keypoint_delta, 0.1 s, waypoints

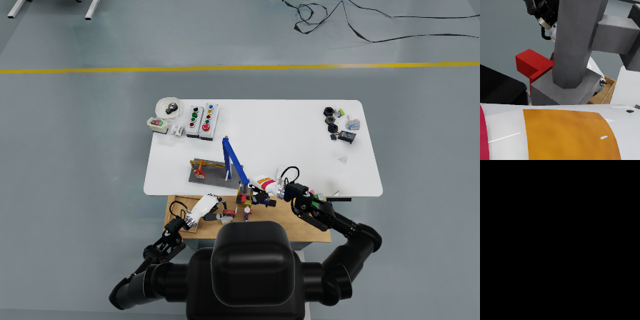R 15 1016 340, -82 43 -37, -45 -10 89, 20, tips -70 114 181, -80 164 200, -69 120 144, -87 119 134, -108 124 126. L -69 1114 297, 88 43 -20, 22 -1 98, 17, tips -1 144 169, 5 187 182, 17 144 132, 32 153 122, 53 161 116. Camera 1237, 0 90 44, 100 1 0

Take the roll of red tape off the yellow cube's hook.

R499499499494500515509503486t500500500i500500500 L508504513490512483498511517i500500500
